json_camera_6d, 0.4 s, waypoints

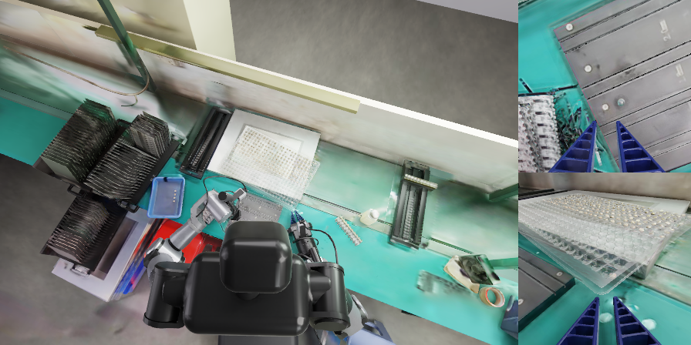R 174 201 1330, -25 -79 57, 97 -24 9, 16. L -118 187 1299, 22 17 96, 72 64 -28, 22. Camera 1330, -1 -38 -93
{"right": {"position": [0.174, 0.201, 1.330], "rotation": [-0.071, -0.567, -0.821, 0.966, -0.245, 0.086], "gripper": 0.016}, "left": {"position": [-0.118, 0.187, 1.299], "rotation": [0.664, -0.747, -0.019, 0.715, 0.642, -0.276], "gripper": 0.022}}

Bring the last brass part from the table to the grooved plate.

{"right": {"position": [0.173, 0.173, 1.351], "rotation": [-0.067, -0.567, -0.821, 0.967, -0.240, 0.086], "gripper": 0.015}, "left": {"position": [-0.095, 0.199, 1.318], "rotation": [0.677, -0.736, -0.022, 0.702, 0.654, -0.281], "gripper": 0.023}}
